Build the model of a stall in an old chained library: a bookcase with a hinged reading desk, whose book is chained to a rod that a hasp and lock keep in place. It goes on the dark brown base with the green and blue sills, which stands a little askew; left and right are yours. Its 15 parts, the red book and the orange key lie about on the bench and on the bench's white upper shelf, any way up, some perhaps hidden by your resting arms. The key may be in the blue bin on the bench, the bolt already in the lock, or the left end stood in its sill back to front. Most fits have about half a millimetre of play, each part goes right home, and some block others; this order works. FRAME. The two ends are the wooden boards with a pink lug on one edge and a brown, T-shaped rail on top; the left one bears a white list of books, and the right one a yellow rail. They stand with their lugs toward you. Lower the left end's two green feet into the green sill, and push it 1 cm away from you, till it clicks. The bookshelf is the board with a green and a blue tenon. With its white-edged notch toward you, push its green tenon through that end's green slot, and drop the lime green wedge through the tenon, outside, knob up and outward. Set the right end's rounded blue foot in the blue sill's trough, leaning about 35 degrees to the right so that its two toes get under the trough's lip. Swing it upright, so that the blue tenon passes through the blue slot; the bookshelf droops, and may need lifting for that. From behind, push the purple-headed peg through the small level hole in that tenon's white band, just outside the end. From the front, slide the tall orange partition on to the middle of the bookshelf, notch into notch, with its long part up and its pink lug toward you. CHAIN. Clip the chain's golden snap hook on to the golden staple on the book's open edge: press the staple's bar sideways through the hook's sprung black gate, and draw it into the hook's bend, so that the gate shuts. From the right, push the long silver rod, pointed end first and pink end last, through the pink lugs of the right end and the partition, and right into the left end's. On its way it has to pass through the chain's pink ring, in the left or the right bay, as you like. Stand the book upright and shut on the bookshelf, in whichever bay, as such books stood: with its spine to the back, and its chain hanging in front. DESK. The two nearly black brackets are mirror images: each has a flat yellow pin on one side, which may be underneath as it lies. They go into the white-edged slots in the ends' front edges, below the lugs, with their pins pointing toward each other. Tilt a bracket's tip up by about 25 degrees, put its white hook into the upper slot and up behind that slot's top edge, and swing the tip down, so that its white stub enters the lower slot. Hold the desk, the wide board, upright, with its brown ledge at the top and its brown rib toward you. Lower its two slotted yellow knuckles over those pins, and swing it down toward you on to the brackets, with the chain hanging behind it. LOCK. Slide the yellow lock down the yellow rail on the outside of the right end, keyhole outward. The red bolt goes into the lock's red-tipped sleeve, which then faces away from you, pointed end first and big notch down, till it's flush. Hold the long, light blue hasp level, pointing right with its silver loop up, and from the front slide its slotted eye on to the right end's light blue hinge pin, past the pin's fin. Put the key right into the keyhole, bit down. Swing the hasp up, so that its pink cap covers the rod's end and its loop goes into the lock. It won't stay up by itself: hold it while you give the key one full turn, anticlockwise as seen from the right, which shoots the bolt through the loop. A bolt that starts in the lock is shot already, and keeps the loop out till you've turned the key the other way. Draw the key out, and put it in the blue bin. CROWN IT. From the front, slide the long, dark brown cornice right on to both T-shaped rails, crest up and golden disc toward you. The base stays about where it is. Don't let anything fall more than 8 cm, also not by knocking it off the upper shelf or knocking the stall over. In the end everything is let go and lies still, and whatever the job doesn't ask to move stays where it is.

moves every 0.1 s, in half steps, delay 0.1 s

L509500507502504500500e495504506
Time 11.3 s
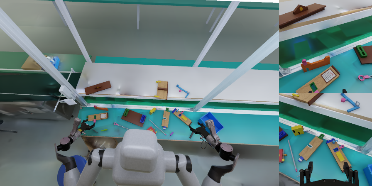C561 R607730311473561575594500534071e590721198 L393759325533557575590504457071e406726206

L531500529504512498500e482512524
L561498555508524495500e464520547
L589492575510538495500e450524571
L606488583510546499500e438524592
L612484585512550503500e433514606
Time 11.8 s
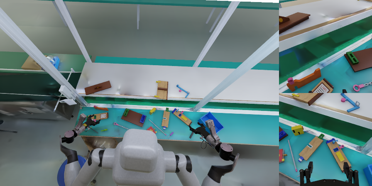C561 R607730311473561575594500534071e590721198 L407759337550552569580504440071e399729216

L611486575511554509500e432500614
L596490562508554517500e432484620
L572494548504550524500e438466616
L543498536502544528500e445452603
L513502529501536530500e451442589
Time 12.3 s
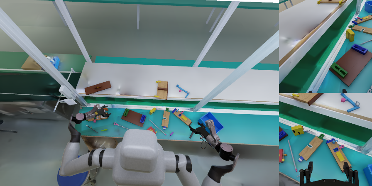C561 R607730311473561575594500534071e590721198 L431757352570557544543516411071e383726243

L488504523499528530500e460438572
L475504516498520528500e470444553
L471502513500514522500e479454534
L478500506499508514500e488472519
L488500503501502506500e495488506
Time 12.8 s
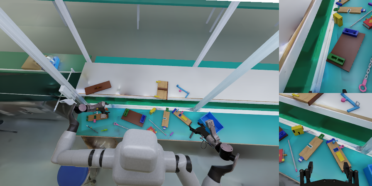C561 R607730311473561575594500534071e590721198 L428758356563572529519522404071e375714258

hold
hold
hold
hold
L500502500e500498502
L504504500498500500500e500500504
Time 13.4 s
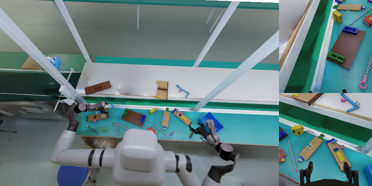C561 R607730311473561575594500534071e590721198 L427758357562573529518523404071e374713259

L510508499496502502500e501500510
L516510501496502502500e501500514
L520514500496502502500e501500516
L524518498494504503500e502500518
L528518498492506505500e502498524
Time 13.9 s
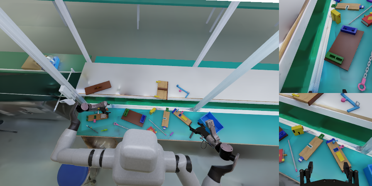C561 R607730311473561575594500534071e590721198 L431761356561575526517520403071e374712261

L528520498493506507500e502498526
L528522496493506507500e502496526
L530526495493506507500e502494528
L526528496493506511500e503492530
L521528492491506513500e503490532
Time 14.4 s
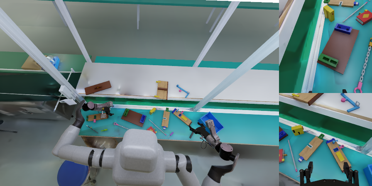C561 R607730311473561575594500534071e590721198 L438767354558580517511513401071e375711268

L519526492491506513500e503486534
L515528493491506515500e503484534
L505530492492504519500e503480534
L499528492494504521500e503478532
L493528491494506521500e503476530
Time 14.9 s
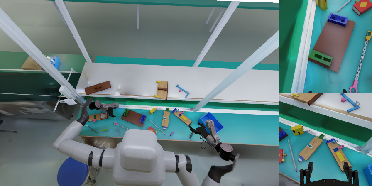C561 R607730311473561575594500534071e590721198 L441776352546588507505505400071e376707276

L485526489494504523500e503472530
L473526492494502525500e502470528
L465522493494502525500e502468526
L457520494496500526500e502466522
L451518494496498526500e502466520
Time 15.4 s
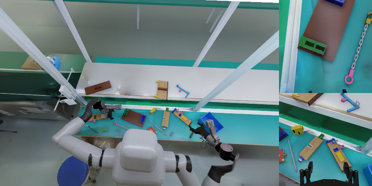C561 R607730311473561575594500534071e590721198 L435783348527596500503499400070e376700283

L445514495496498526500e501466516
L440510497498498526500e501464514
L437506495498496526500e501464512
L433502496498496526500e501466508
L433500496500496524500e501468506
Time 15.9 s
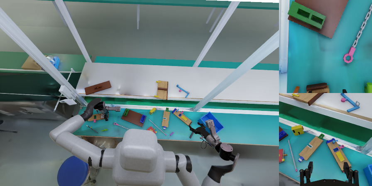C561 R607730311473561575594500534071e590721198 L419787346503600497506497400070e377692286

L433498496500494522500e500468504
L435494496500494522500e500472502
L437492495500494520500e500474500
L445492493499494516500e500476498
L449492494501494516500e500478498
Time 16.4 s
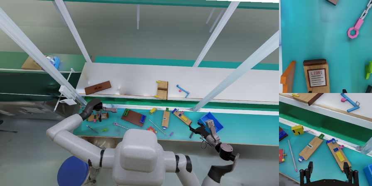C561 R607730311473561575594500534071e590721198 L403786344484599495512497401070e377685287

L456492498501496514500e500482498
L466492497501498510500e500486498
L476494498501498508500e500490498
L486496499e500494500
L496498498e500498500
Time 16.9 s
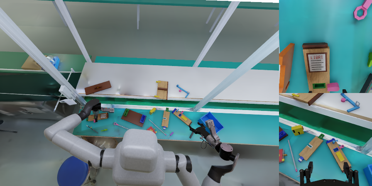C561 R607730311473561575594500534071e590721198 L394785343475597495516499401070e376681287

hold
hold
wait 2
L499510512e507502513
L499530532e519510536
L501536536e524514542
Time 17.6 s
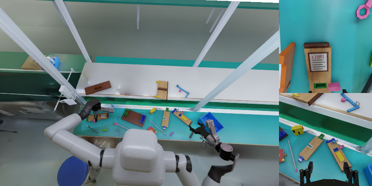C561 R607730311473561575594500534071e590721198 L394786345475597496516500401070e377681288

L504522518e514510525
L502508504
hold
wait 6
L496520500e503508506
L486556501e507524513
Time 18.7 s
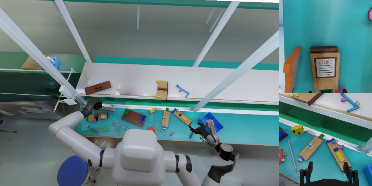C561 R607730311473561575594500534071e590721198 L394791348475597496515499401070e380683293

L482564498e509528513
L489536493e505516506
L498510496
hold
hold
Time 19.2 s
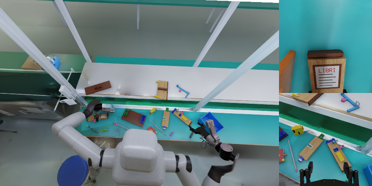C561 R607730311473561575594500534071e590721198 L392800348475597495516499401070e381687295

hold
L500500500502500500460
L500500500502500500460
L500500498500500500460
L500500498500500500460
L500500500500500500460
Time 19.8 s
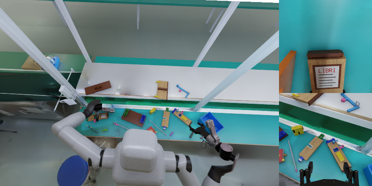C561 R607730311473561575594500534071e590721198 L392800348475597496515500401064e381687294

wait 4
L500488500
L500476500
L498468502
L498468502
L498468502
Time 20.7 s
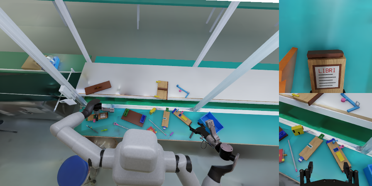C561 R607730311473561575594500534071e590721198 L392795348475597496515499401064e380685293

L500480502
L500492502
hold
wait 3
L514500499499502494490e500500498
L557496489494506476490e495498492
